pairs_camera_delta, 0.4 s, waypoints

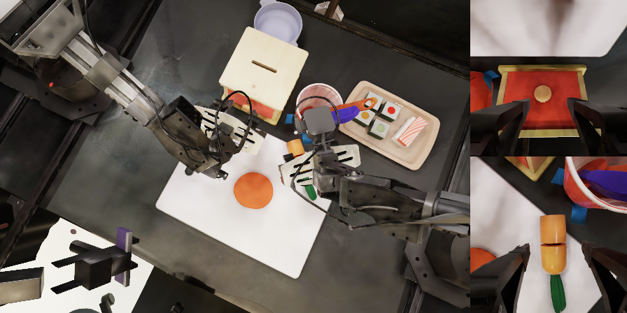R 147 -5 655, -13 -27 95, 96 -27 5, 57. L 14 -104 665, 27 -46 85, -90 -42 6, 44. Camera 707, 0 -19 -98

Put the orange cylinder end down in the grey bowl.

R: position x=+0 y=+0 z=+0 rotation rx=+0.1 ry=-0.1 rz=+0.1 grip=+1 | L: position x=-1 y=+9 z=-12 rotation rx=-0.4 ry=+0.7 rz=+0.2 grip=+1
